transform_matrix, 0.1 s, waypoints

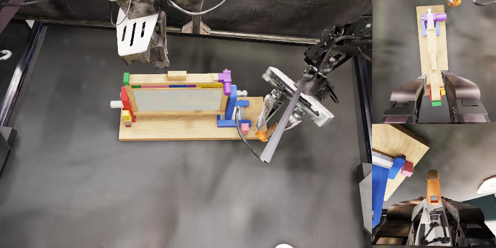R 116 -168 95, -54 47 -70, -71 -70 8, 22. L 172 39 240, -1 -31 -95, -100 -4 2, 20. Camera -168 -42 699, 42 5 -90, 11 -99 -1
right matrix: 0.451 -0.712 -0.538 0.116 -0.539 -0.698 0.472 -0.168 -0.712 0.077 -0.698 0.095; gripper: 0.022
left matrix: 0.049 -0.999 -0.006 0.172 -0.949 -0.045 -0.312 0.039 0.311 0.021 -0.950 0.240; gripper: 0.020

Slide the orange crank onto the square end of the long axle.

right matrix: 0.177 -0.856 -0.486 0.141 -0.469 -0.508 0.723 -0.168 -0.865 0.100 -0.491 0.100; gripper: 0.000
left matrix: 0.052 -0.999 -0.003 0.172 -0.947 -0.048 -0.316 0.039 0.316 0.019 -0.949 0.240; gripper: 0.021
